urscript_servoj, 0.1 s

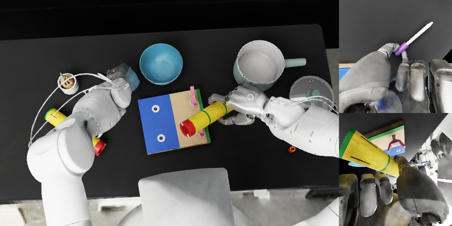R joints 129 -52 -71 103 -78 -38 17, 426 -154 146, 11 52 -85, -88 -35 -32, 45, tips -59 -64 200, -56 -121 200, -30 -76 98, -10 -80 92, 9 -86 81. L joints 102 -9 -62 60 -88 -8 -9, 583 150 11, 22 38 -90, 86 -51 0, 16, tips -42 84 189, -43 108 191, -25 80 96, -5 82 91, 13 87 82. Camera 124 27 1283, 26 -3 -96, -11 -99 0
servoj([2.2562, -0.9078, -1.2328, 1.8048, -1.3675, -0.6654, 0.3000]) # right
rq_move(134) # right
set_thumb([-0.059, -0.064, 0.200]) # right
set_index([-0.056, -0.121, 0.200]) # right
set_middle([-0.030, -0.076, 0.098]) # right
set_ring([-0.010, -0.080, 0.092]) # right
set_little([0.009, -0.086, 0.081]) # right
servoj([1.7857, -0.1554, -1.0871, 1.0531, -1.5398, -0.1364, -0.1557]) # left
rq_move(213) # left
set_thumb([-0.042, 0.084, 0.189]) # left
set_index([-0.043, 0.108, 0.191]) # left
set_middle([-0.025, 0.080, 0.096]) # left
set_ring([-0.005, 0.082, 0.091]) # left
set_little([0.013, 0.087, 0.082]) # left

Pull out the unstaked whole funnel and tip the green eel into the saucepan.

rq_move(156) # right
servoj([1.8185, -0.1647, -1.0854, 1.0824, -1.5367, -0.1269, -0.1588]) # left
rq_move(205) # left
set_index([-0.043, 0.109, 0.191]) # left
set_middle([-0.025, 0.080, 0.097]) # left
